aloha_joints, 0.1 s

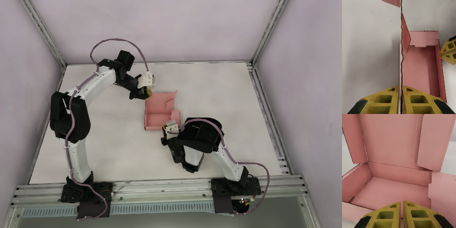R joints 61 127 26 90 44 7, 287 -26 50, 95 28 -15, 29 -96 0, 0. L joints -21 114 99 -56 37 63, 381 48 166, 2 -65 -76, -100 0 -3, 1. Camera -179 -23 900, 53 -3 -85, -4 -100 1
[-0.370, 1.984, 1.720, -0.971, 0.639, 1.092, 0.01, 1.071, 2.214, 0.457, 1.564, 0.770, 0.118, 0.00]

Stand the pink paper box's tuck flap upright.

[-0.367, 1.988, 1.733, -0.993, 0.646, 1.071, 0.00, 1.071, 2.214, 0.457, 1.564, 0.770, 0.118, 0.00]
